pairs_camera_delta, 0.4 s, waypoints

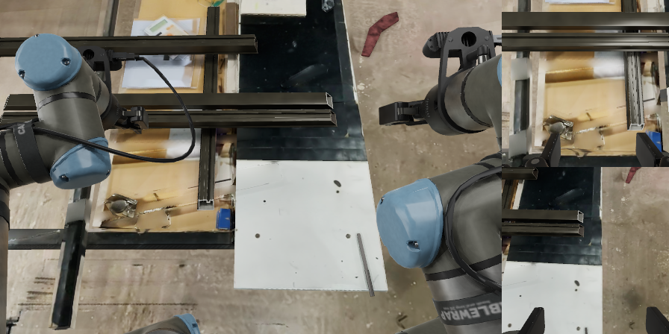R 269 -80 697, -2 0 100, 100 -4 2, 88. L -259 -75 844, 2 18 98, 100 -2 -1, 69. Camera 1052, 0 -48 -88

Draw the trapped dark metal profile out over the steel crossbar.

L: position x=+86 y=+4 z=+157 rotation rx=-15.4 ry=-0.3 rz=+0.9 grip=+1
